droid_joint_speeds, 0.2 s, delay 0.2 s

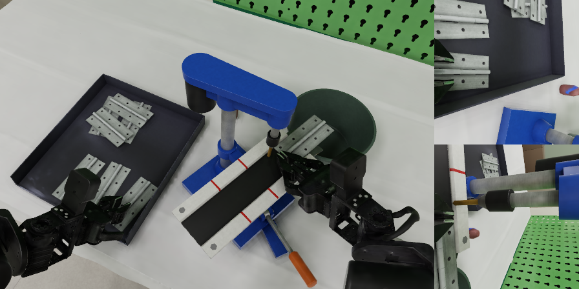R joints -22 -22 26 -77 -17 11 46, 569 -65 164, 44 84 -30, 88 -47 0, 0. L joints 28 26 -5 -127 30 48 16, 370 223 38, 71 -11 -69, -15 -99 0, 19. Camera 216 -96 772, 46 23 -86, 45 -89 0

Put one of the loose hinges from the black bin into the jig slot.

[0.36, -0.34, -0.20, -0.57, -0.18, 0.15, 0.01, 1.00, 0.00, 0.00, 0.00, 0.00, 0.00, 0.00, 0.00, 0.83]
